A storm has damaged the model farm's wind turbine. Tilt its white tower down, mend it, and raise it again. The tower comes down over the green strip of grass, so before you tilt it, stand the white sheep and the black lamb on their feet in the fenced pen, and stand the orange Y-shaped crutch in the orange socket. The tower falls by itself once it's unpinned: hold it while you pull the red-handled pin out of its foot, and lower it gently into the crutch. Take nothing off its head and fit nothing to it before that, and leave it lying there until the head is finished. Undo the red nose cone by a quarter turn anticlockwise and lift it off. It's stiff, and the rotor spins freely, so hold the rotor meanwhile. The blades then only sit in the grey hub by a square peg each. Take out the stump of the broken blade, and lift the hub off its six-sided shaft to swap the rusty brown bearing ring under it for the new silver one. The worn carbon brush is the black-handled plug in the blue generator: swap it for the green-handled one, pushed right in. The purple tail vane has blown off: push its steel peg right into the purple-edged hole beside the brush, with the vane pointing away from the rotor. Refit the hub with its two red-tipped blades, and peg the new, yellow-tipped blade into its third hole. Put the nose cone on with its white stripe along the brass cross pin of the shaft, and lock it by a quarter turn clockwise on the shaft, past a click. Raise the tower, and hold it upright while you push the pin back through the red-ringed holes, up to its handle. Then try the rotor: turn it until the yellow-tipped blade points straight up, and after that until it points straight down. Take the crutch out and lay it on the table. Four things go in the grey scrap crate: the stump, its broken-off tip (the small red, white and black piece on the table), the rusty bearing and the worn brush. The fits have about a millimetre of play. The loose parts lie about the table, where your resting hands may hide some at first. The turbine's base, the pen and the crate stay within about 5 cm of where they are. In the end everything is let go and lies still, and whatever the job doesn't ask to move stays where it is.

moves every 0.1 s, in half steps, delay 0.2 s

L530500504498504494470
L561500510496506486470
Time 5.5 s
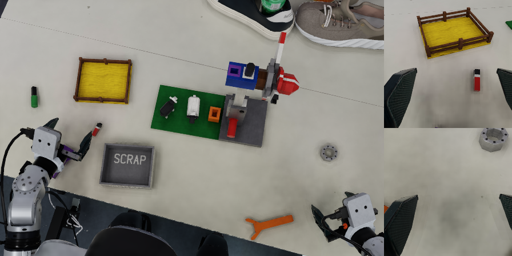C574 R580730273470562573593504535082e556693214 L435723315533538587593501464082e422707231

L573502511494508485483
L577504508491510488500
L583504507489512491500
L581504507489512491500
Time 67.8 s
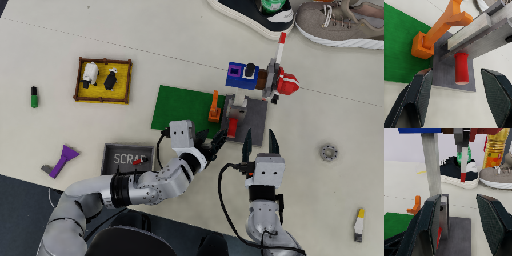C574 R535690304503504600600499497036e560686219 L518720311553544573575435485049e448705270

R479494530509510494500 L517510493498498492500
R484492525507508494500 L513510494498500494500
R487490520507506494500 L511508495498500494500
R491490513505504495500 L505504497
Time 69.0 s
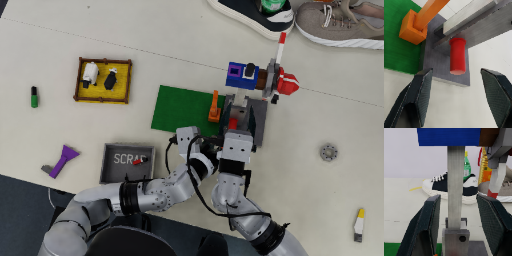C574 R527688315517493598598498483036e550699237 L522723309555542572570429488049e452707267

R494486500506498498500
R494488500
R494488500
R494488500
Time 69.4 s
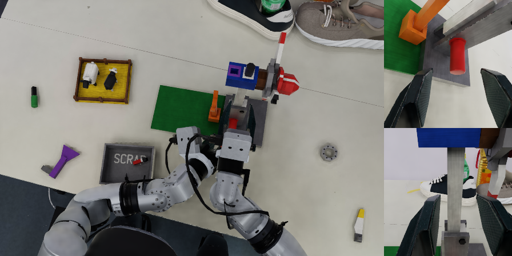C574 R527688316518491598598498481036e550699238 L522723309556542572570429488049e452707267

R496492499
R498494499
R498498501
hold
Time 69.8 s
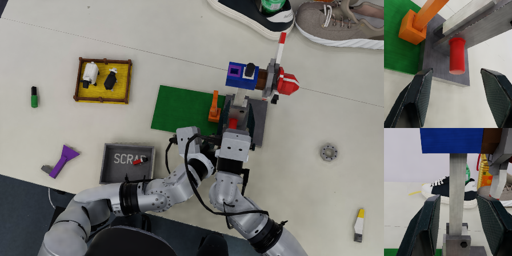C574 R526687316518490598598498482036e550699238 L522723309556542572569429488049e452707267

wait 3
R507498517 L512506513
R508496531501500502500 L519510524501500502500
R511498532 L517514526
R512498528 L511516524
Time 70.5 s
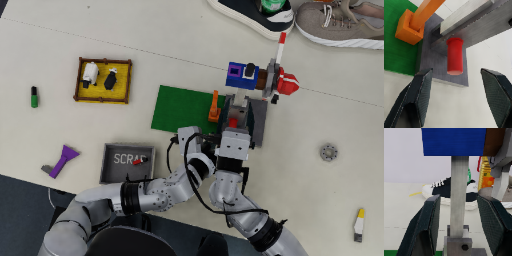C574 R526686317517489598598497483036e549699239 L524723309556541572569429487049e453707267

R511498524 L512514520
R508496523 L511512518
R508498514 L506510513
R508498514 L503508512
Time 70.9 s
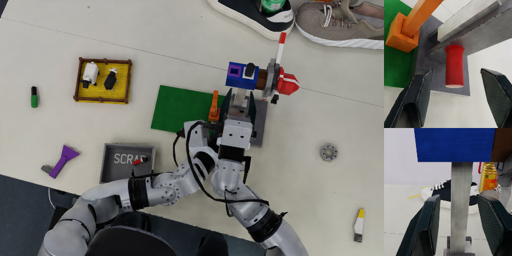C574 R527686322517489598598497483036e548698242 L527725313556542572570430487049e456706268

R506498515 L506506513
R507496517 L508506514
R507496517 L508508514
R508496512 L505506511
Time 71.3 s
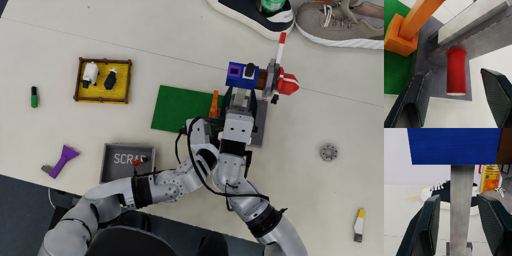C574 R528686325517489598598497483036e547698243 L528726315556542572570430487049e458706269

R506496507 L502504508
R505496503 L501502504
R502494501
R502496501
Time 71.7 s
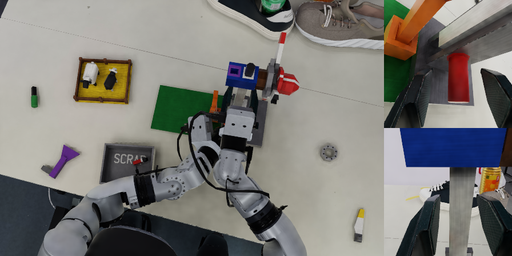C574 R528686326517489598598497482036e547698244 L528727316555542572570430487049e459705269

R502496501501500504473 L501500502500498500460
R502498501499500502473 L501500502500498500460
R501498502499500502485 L501500502500498500475
R502498501500502500491 L498500501502500501492
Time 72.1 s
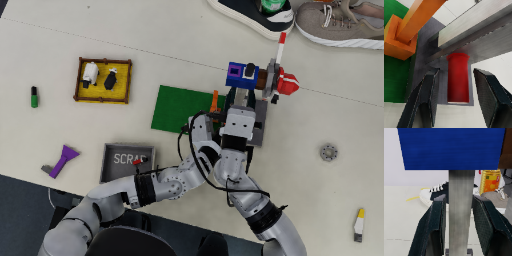C574 R528686326517489598598499483021e547698244 L529727316555542572570430487026e459705269

R502498499500502500491 L498500501500500500492
R502498499500502500491 L500500500500500500492
hold
hold
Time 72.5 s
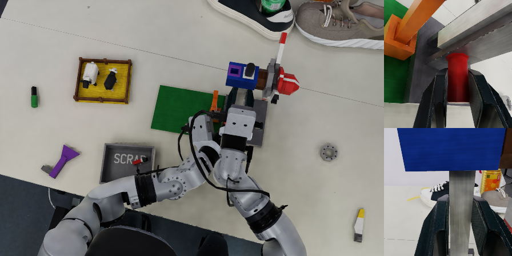C574 R528686326517490598598499483018e547698245 L529727316555542572570430487018e460705269

hold
hold
L497500490
L495500483
L494500469
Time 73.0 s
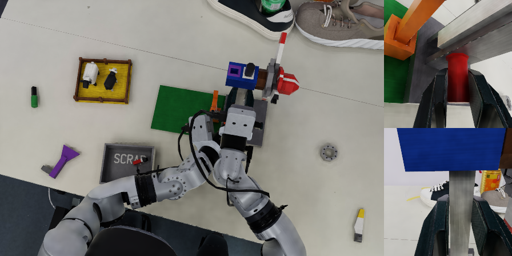C574 R528686326517490598598499482018e547698245 L529727316555542572570430487018e459705269

L492500463
L492500463
L494500469
L495500472
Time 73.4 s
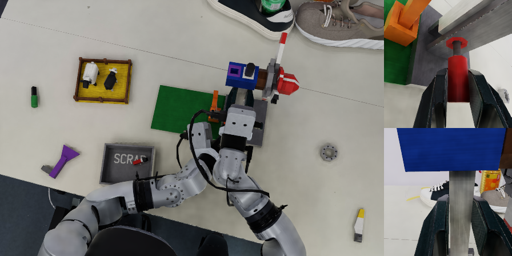C574 R528686326518490598598499482018e547698245 L528727311555542572570429488018e458707267

L497500482
L498500484
L498500484
L499500480
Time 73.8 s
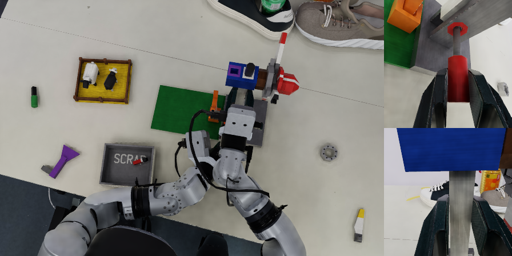C574 R528686326518490598598499482018e547698245 L527727308555543572570430488018e457708265

L499498480
L499498482
L499498488
L500500492
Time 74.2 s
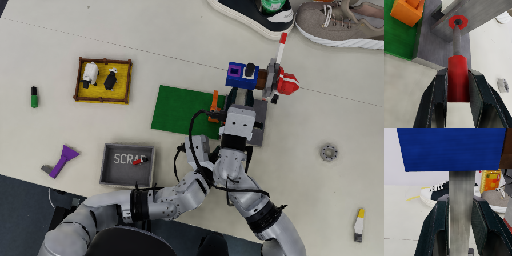C574 R528686326518490598598499482018e547698245 L526727305555543572570430488018e456709264

L501500496
L501500496
L501500496
L501500496
L501500496
hold
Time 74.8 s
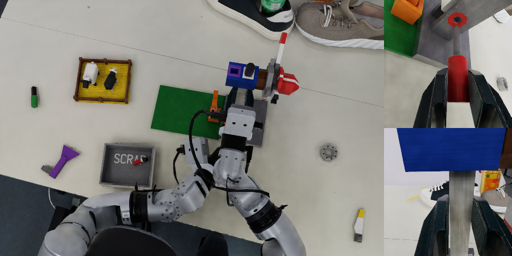C574 R528686326518490598598499482018e547698245 L526727304555542572570430488018e456709264

hold
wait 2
R494502502499500490490 L476490494512504505490
R488504503497500480490 L447478487522506511490
R482506503495502474490 L429470484526510514490
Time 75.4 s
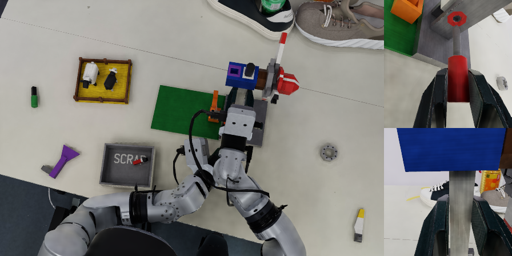C574 R528686327518490598598499482018e547698245 L526727304555542572570430487018e454709264

R482506503495502474490 L432464479526514514490
R486506504494502479490 L446470484522512511490
R486506504494502479490 L445474488520514511490
R486508504494502479490 L435478491521516515490
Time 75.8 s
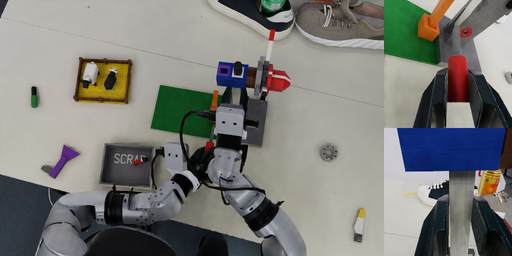C574 R525686327516490598597485483018e546696247 L513723302555536575575440473018e442708265

R486508504496502478490 L436482494519514516490
R486508504496500478490 L440482493517516516490
R486508504496502476490 L433484497517518518490
R488508503497502480490 L438488500515516517490
